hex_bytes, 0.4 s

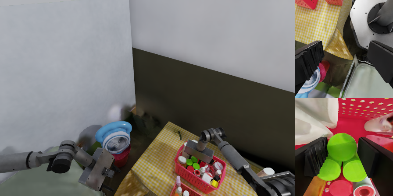R 296 848 436, 7 99 12, 86 0 -51, 48. L -156 714 270, 42 91 -2, -30 12 -95, 72. Base. Camera 972, 0 63 78, 100 0 0

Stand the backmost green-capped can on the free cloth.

80A7F28188088057FE91A80080080080080080000B800800800
